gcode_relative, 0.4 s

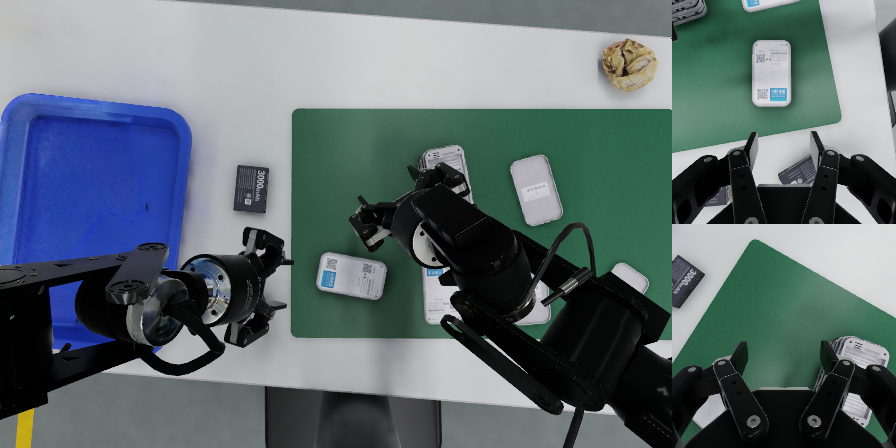R 367 -30 90, 39 27 -88, 55 -84 -2, 77. L 230 108 91, -5 -36 -93, -99 14 0, 57. Camera 307 31 695, 1 1 -100, 4 -100 -1

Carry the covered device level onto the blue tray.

T1 G91 G1 X3.5 Y-35.7 Z-3.0 A-1.3 B1.5 C-9.2 S77.2
T2 G91 G1 X0.0 Y0.0 Z0.0 A0.0 B0.0 C0.0 S56.3
